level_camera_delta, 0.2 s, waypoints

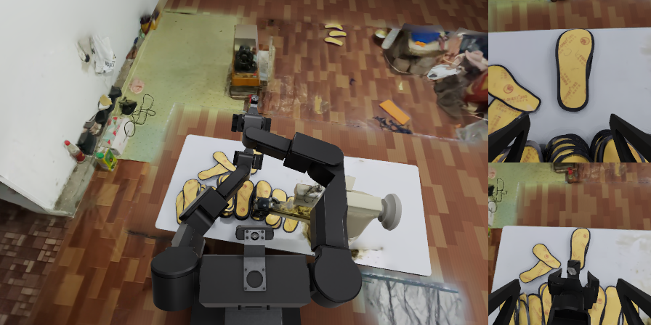R 43 935 714, 0 84 55, 99 6 -10, 99. L 45 1174 698, 11 85 51, 98 -2 -19, 83. Camera 1312, 2 86 50, 100 -2 0

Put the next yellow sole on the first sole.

done
